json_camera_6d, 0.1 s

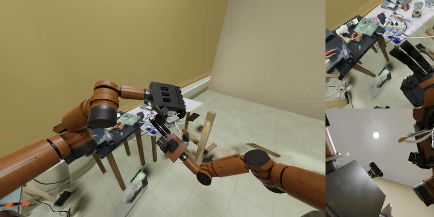R 49 123 568, -1 -60 -80, 99 12 -10, 150, tips -94 -45 167, -184 -207 115, -161 -231 112, -37 -90 42, -19 -109 35. L 28 51 547, -20 70 69, 64 -44 63, 58, tips -92 68 154, -121 145 149, -87 153 150, -36 90 44, -18 109 35. Base. Camera 657, 0 -85 -53
{"right": {"position": [0.049, 0.123, 0.568], "rotation": [-0.158, 0.790, -0.592, 0.987, 0.123, -0.100], "gripper": 0.150, "thumb": [-0.094, -0.045, 0.167], "index": [-0.184, -0.207, 0.115], "middle": [-0.161, -0.231, 0.112], "ring": [-0.037, -0.090, 0.042], "little": [-0.019, -0.109, 0.035]}, "left": {"position": [0.028, 0.051, 0.547], "rotation": [-0.738, -0.570, 0.362, 0.645, -0.436, 0.628], "gripper": 0.058, "thumb": [-0.092, 0.068, 0.154], "index": [-0.121, 0.145, 0.149], "middle": [-0.087, 0.153, 0.150], "ring": [-0.036, 0.090, 0.044], "little": [-0.018, 0.109, 0.035]}, "base": [0.000, 0.000, 0.000]}

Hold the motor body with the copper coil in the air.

{"right": {"position": [0.049, 0.121, 0.566], "rotation": [-0.163, 0.791, -0.590, 0.987, 0.125, -0.106], "gripper": 0.138, "thumb": [-0.094, -0.048, 0.166], "index": [-0.174, -0.199, 0.126], "middle": [-0.150, -0.222, 0.123], "ring": [-0.038, -0.091, 0.042], "little": [-0.019, -0.109, 0.035]}, "left": {"position": [0.028, 0.051, 0.547], "rotation": [-0.738, -0.570, 0.361, 0.644, -0.436, 0.629], "gripper": 0.056, "thumb": [-0.092, 0.068, 0.154], "index": [-0.121, 0.146, 0.149], "middle": [-0.087, 0.153, 0.150], "ring": [-0.036, 0.090, 0.044], "little": [-0.018, 0.109, 0.035]}, "base": [0.000, 0.000, 0.000]}
